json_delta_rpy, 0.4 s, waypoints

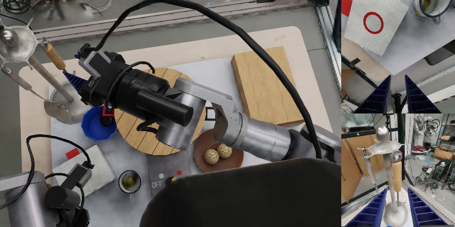R 451 192 355, 59 78 -22, 79 -61 -3, 44. L 141 273 161, -3 2 -100, -59 -81 0, 30. Camera 140 26 967, 26 -4 -96, -16 -99 0

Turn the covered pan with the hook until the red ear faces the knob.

{"right": {"position": {"x": 26.2, "y": 33.9, "z": -8.4}, "rotation": {"roll": -0.2, "pitch": 0.2, "yaw": 3.1}, "grip": 0.44}, "left": {"position": {"x": -1.7, "y": 1.1, "z": 0.3}, "rotation": {"roll": 0.0, "pitch": 0.2, "yaw": 0.0}}}
